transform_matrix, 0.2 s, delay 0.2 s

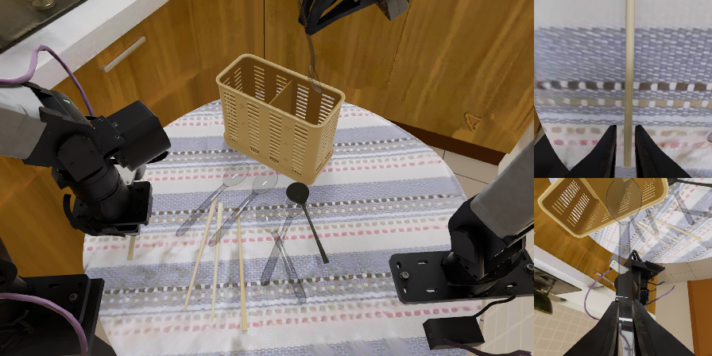R 218 -100 305, -7 56 -83, -92 -36 -17, 11. L 118 176 19, 8 1 -100, 0 -100 -1, 15. Camera -191 -21 553, 59 -4 -80, -7 -100 0
right matrix: 0.388 -0.919 -0.068 0.218 -0.748 -0.357 0.560 -0.100 -0.539 -0.167 -0.826 0.305; gripper: 0.011
left matrix: 0.997 0.000 0.079 0.118 0.000 -1.000 0.006 0.176 0.079 -0.006 -0.997 0.019; gripper: 0.015

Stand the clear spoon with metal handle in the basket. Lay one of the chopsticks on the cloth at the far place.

right matrix: 0.305 -0.932 -0.197 0.242 -0.609 -0.350 0.712 -0.127 -0.732 -0.097 -0.674 0.237; gripper: 0.000
left matrix: 0.944 -0.321 0.081 0.124 -0.319 -0.947 -0.028 0.134 0.086 0.001 -0.996 0.065; gripper: 0.034
